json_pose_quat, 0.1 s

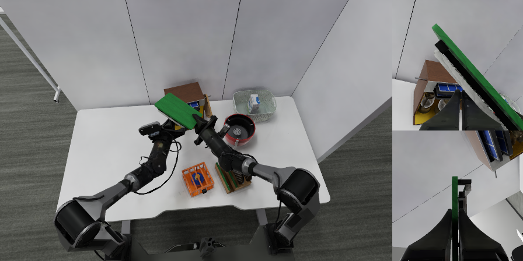R 407 -8 278, 87 50 -1, -29 47 -83, 6. L 388 85 298, 95 -26 -18, -15 -88 45, 0. Camera -97 25 1035, 51 -4 -86, -6 -100 0
{"right": {"position": [0.407, -0.008, 0.278], "rotation": [0.684, -0.487, 0.518, -0.161], "gripper": 0.006}, "left": {"position": [0.388, 0.085, 0.298], "rotation": [0.232, 0.765, 0.082, 0.595], "gripper": 0.000}}

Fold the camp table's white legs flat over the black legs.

{"right": {"position": [0.407, -0.008, 0.276], "rotation": [0.677, -0.498, 0.518, -0.159], "gripper": 0.000}, "left": {"position": [0.380, 0.099, 0.271], "rotation": [0.230, 0.764, 0.081, 0.598]}}
